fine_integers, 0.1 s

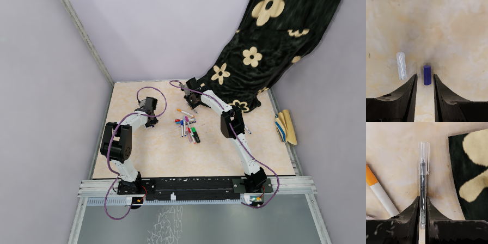R 503 -8 17, 38 28 -88, 60 -80 1, 9. L 379 254 29, 47 22 -85, 43 -91 0, 25. Camera -159 27 963, 50 2 -87, -1 -100 -3
50272,-780,1727,-27555,-9303,-6996,888,37911,25425,2858,-28475,-6370,-8044,2531

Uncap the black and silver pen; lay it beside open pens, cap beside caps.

49946,-620,3721,-27500,-9244,-6894,0,38464,22192,10575,-30069,-8085,-9461,6586
